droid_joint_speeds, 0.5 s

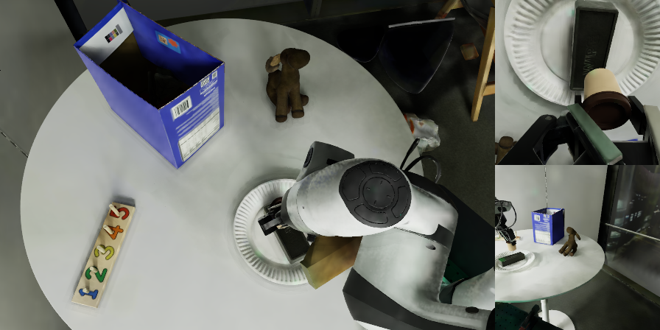R joints 8 -34 26 -166 2 151 40, 356 168 115, 33 -5 -94, 18 98 1, 51. Camera 213 383 798, 34 -29 -89, -64 -77 1

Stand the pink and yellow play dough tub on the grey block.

[0.01, 0.00, -0.01, 0.00, -0.01, -0.01, 0.00, 0.87]
